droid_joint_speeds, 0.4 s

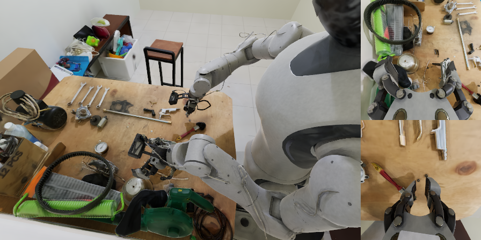R joints -60 -36 42 -116 -33 50 69, 351 -223 56, 25 5 -97, 0 -100 -5, 22. L joints 81 -89 -72 -123 95 12 -67, 479 137 228, 83 -8 -56, -9 -100 1, 120. Camera 304 355 812, 9 -57 -82, -99 -15 0

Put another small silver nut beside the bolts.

[-0.04, 0.08, -0.04, -0.09, -0.06, 0.06, 0.00, 0.81, 0.00, 0.00, 0.00, 0.00, 0.00, 0.00, 0.00, 0.00]
